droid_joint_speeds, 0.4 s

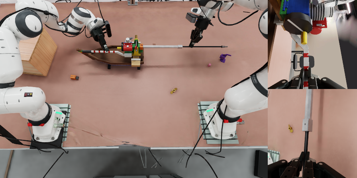R joints 7 13 2 -120 20 103 -86, 414 -371 168, -51 27 -82, 85 -1 -53, 8. L joints 5 60 -30 -84 -37 72 45, 379 165 179, -88 -47 2, 2 -1 100, 12. Camera -225 8 1027, 37 -1 -93, -2 -100 0

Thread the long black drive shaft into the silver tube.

[0.03, 0.02, 0.03, 0.02, 0.02, 0.01, 0.04, 1.00, 0.00, 0.00, 0.00, 0.00, 0.00, 0.00, 0.00, 1.00]
